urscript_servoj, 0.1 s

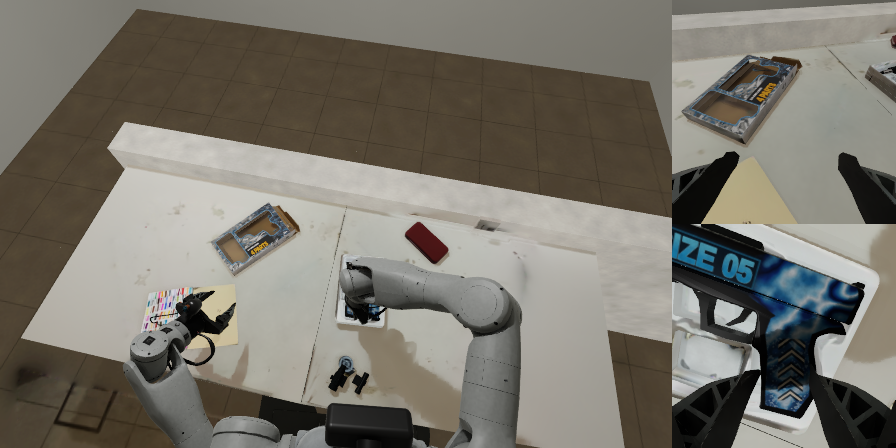R joints 9 -81 -39 -86 -132 -37 -42, 390 4 54, -1 2 -100, -95 -32 0, 43. L joints 106 -74 -140 -112 14 36 -81, 358 398 153, 74 -33 -59, -39 -92 2, 82. Camera 77 49 1173, 48 3 -88, 8 -100 1
servoj([0.1611, -1.4064, -0.6815, -1.5051, -2.2967, -0.6467, -0.7271]) # right
rq_move(122) # right
servoj([1.8423, -1.2838, -2.4376, -1.9576, 0.2525, 0.6320, -1.4162]) # left
rq_move(0) # left

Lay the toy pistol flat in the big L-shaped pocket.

servoj([0.1274, -1.4134, -0.6880, -1.4780, -2.2988, -0.6351, -0.7120]) # right
rq_move(255) # right
